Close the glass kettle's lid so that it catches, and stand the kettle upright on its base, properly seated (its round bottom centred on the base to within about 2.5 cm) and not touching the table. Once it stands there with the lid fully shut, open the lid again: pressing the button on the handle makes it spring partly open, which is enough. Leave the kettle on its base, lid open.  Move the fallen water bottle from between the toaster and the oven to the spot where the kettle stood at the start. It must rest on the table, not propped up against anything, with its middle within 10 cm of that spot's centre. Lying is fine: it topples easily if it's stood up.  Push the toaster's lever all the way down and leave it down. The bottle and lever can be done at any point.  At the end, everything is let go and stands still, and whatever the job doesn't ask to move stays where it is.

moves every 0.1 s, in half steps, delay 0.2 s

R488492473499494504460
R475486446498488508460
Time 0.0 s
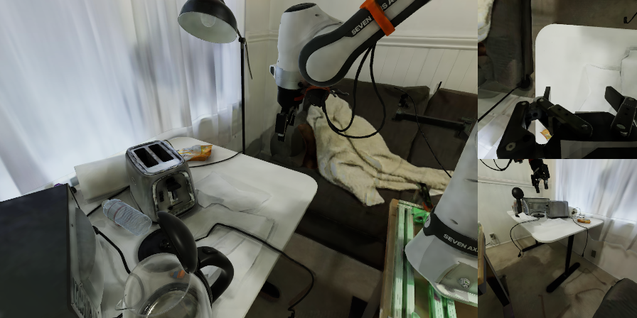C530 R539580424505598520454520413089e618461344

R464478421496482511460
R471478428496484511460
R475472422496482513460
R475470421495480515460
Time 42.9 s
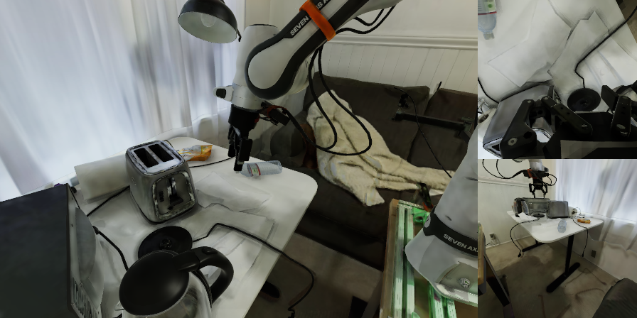C530 R497589392482598493524498403080e600464353

R498490413503486499500
R500492429500490500500
R500494422499488502500
R502494416498486506500
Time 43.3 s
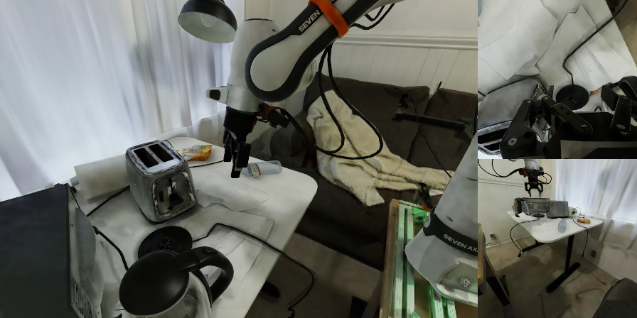C530 R495587381483598493529499404080e601464349

R501494406498484506500
R502496423498486506500
R502496423499482508500
R502498421499482510500
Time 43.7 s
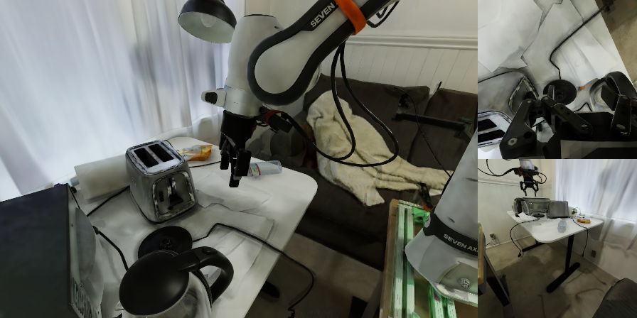C530 R494586369482598491533498406080e603463344

R501498412498478512500
R499500430498482512500
R500500429500480513500
R499500426500480515500
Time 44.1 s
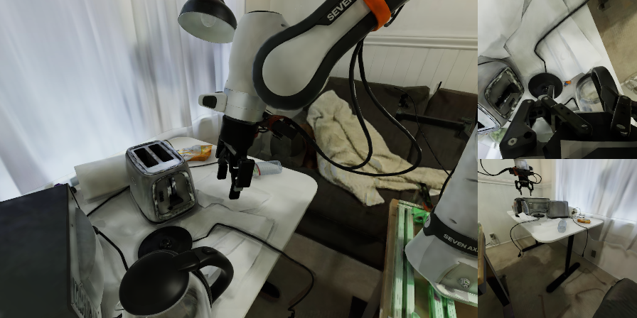C530 R493584356481597488539496408080e606462340

R497500419500480515500
R499502432500482513500
R498502441501482511500
R499502451501484511500
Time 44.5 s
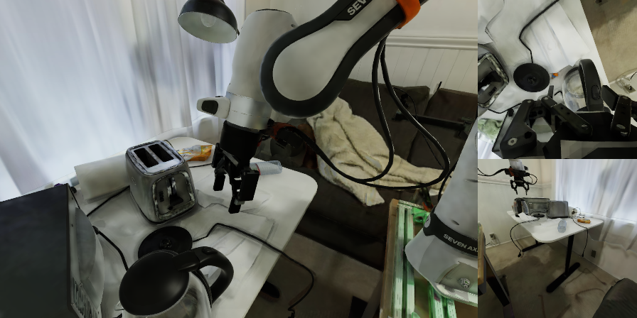C530 R493583343477596484546496411080e608462337

R497502457501486511500
R498504461501488511500
R500504468503488509500
R500504475503490509500
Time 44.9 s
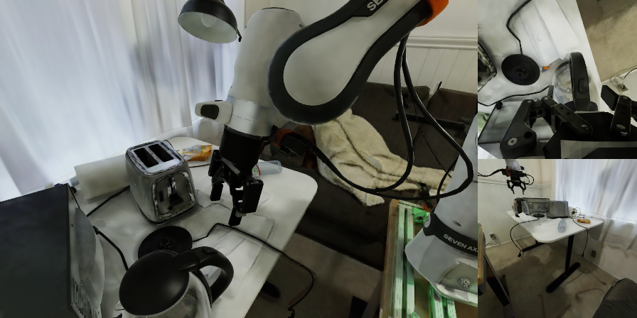C530 R492582336475595482550496414080e609462336

R500504479504490508500
R500504481502490507500
R499506483502490507500
R499506483502490507500
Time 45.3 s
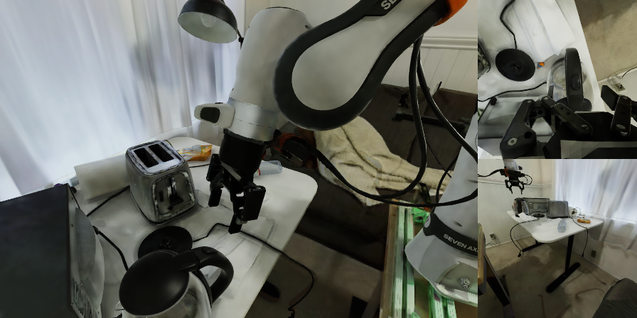C530 R492582332474595481553497415080e610462335

R498506487502492507500
R499506491502494507500
R499506496502494507500
R500508500502494507500
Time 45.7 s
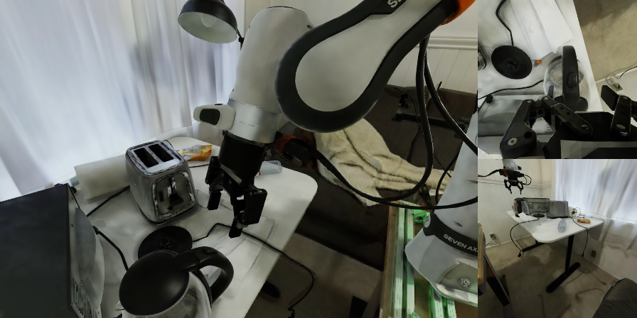C530 R492582329474594480554497416080e610462335

R500508500504494506500
R500508500504494506500
R500506500503496505500
R501504503
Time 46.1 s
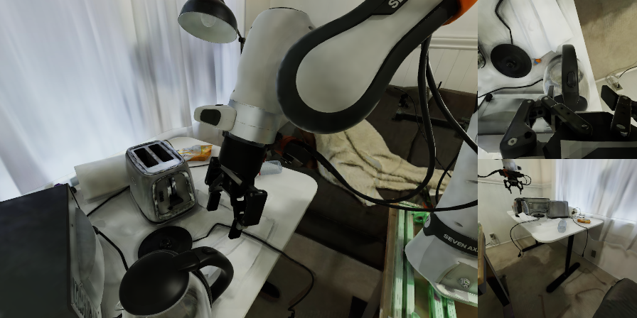C530 R492582329473594480555498416080e610462334

R500502506
R499500508
R498498506
hold
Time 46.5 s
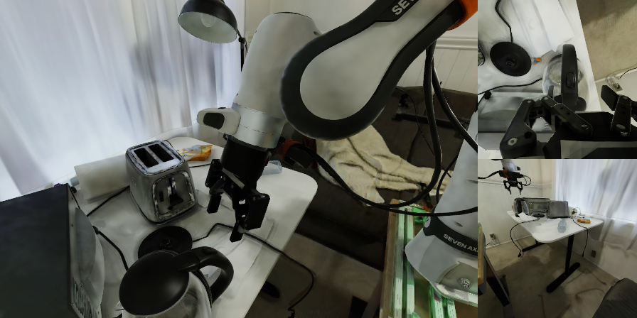C530 R492583329472594480556499417080e610462334

hold
hold
hold
R489518490501500498486
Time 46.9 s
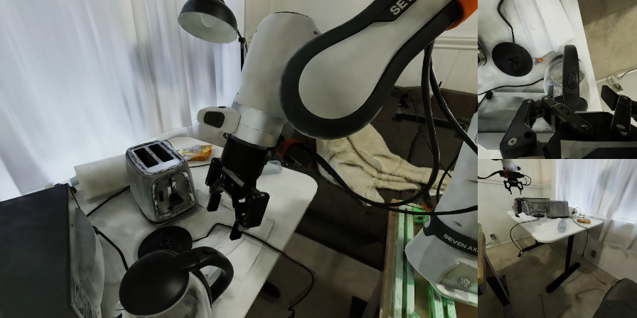C530 R492583329471594481556500417080e610462334

R478538483501500498486
R468556477501500498489
R458572474
R454578473
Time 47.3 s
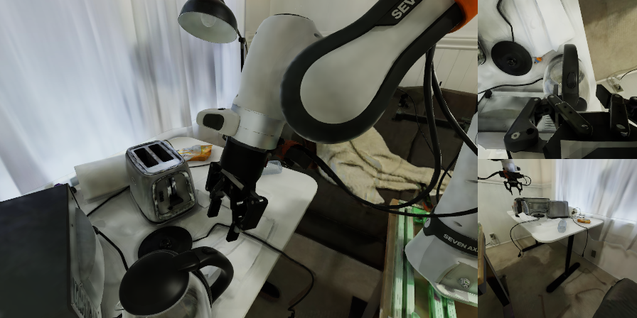C530 R491585328471594482557502418065e607462335

R448576471494502498500
R455556475492502498500
R457552476492504498500
R461546479494504498500
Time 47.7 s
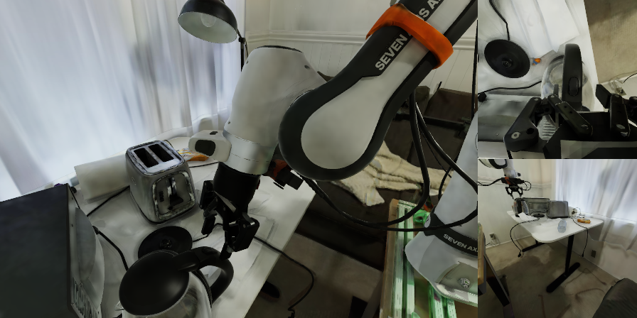C530 R488594325472594482558502418065e598464341

R468538483
R471538484
R474536483
R476534482
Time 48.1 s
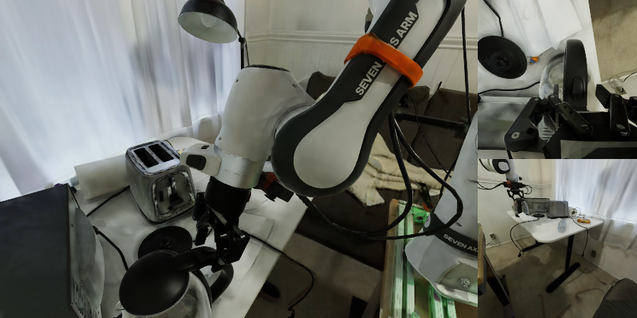C530 R485598324472594481557501418065e592466345

R480530483
R482528486
R482530486
R482530486
